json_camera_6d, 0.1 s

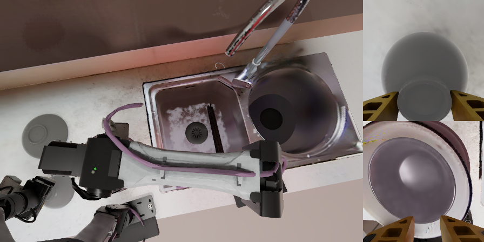R -176 113 501, -26 22 94, 96 5 26, 24. L -437 232 600, -14 17 98, 39 -90 21, 47. Camera 699, 0 -23 -97
{"right": {"position": [-0.176, 0.113, 0.501], "rotation": [-0.013, -0.975, 0.223, 0.965, 0.046, 0.259], "gripper": 0.024}, "left": {"position": [-0.437, 0.232, 0.600], "rotation": [-0.912, -0.406, -0.062, 0.386, -0.898, 0.213], "gripper": 0.047}}

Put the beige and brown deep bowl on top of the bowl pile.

{"right": {"position": [-0.163, 0.107, 0.476], "rotation": [-0.013, -0.975, 0.222, 0.972, 0.040, 0.233], "gripper": 0.024}, "left": {"position": [-0.439, 0.230, 0.591], "rotation": [-0.911, -0.407, -0.063, 0.386, -0.898, 0.213], "gripper": 0.002}}
